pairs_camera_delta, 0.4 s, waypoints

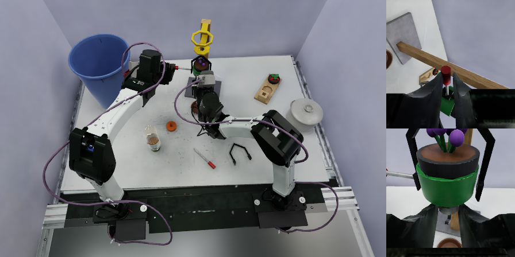R 31 -201 937, -8 -93 35, 100 -8 3, 31. L -82 -236 906, 15 -53 84, 8 -84 -54, 13. Camera 957, 0 -47 -88

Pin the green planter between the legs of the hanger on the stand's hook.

R: position x=+1 y=+0 z=+0 rotation rx=+0.0 ry=+0.1 rz=+0.1 grip=-31 | L: position x=+16 y=+0 z=+1 rotation rx=-0.4 ry=+1.0 rz=+0.9 grip=-13
